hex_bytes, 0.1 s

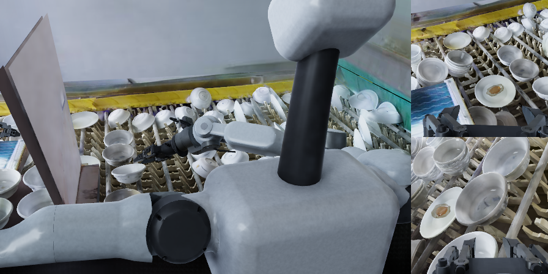R -229 731 1198, -80 53 29, 58 54 61, 40. L -534 489 945, 19 60 78, 97 1 -24, 89. Camera 783, 0 47 88, 100 0 0

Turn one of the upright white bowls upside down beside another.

7DB81282D7F77FC7FD92C80080080080080080001C
